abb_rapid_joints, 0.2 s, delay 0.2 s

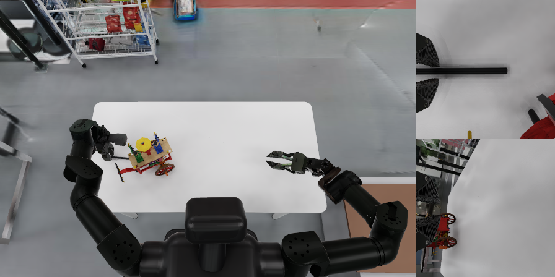R joints -65 -81 100 -94 132 26 -39, 412 -253 152, 29 82 -49, -96 25 -15, 17. L joints -80 46 -120 -35 18 -18 -65, 460 513 17, -15 1 -99, -99 8 15, 18. Camera 29 1 1346, 37 1 -93, 1 -100 -1
T_ROB_R: MoveAbsJ [-65.2,-81.4,100.1,-94.1,132.0,25.5,-38.5], vmax, fine, tool0;
T_ROB_R: g_MoveTo 17.3;
T_ROB_L: MoveAbsJ [-79.7,46.2,-120.3,-35.1,18.2,-18.3,-64.7], vmax, fine, tool0;
T_ROB_L: g_MoveTo 17.6;

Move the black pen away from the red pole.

T_ROB_R: g_MoveTo 17.2;
T_ROB_L: MoveAbsJ [-79.7,46.0,-120.2,-35.1,18.2,-18.0,-64.7], vmax, fine, tool0;
T_ROB_L: g_MoveTo 0.0;
